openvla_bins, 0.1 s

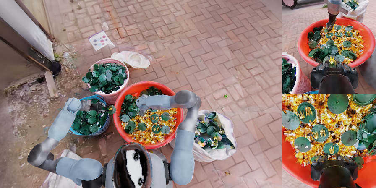R 97 118 1382, 28 18 94, -88 -35 33, 28. L -248 122 1278, 72 17 68, 8 94 -32, 22. Camera 1774, -1 -40 -92

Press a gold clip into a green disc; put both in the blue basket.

128 128 128 128 128 128 70 107 129 136 127 126 116 0
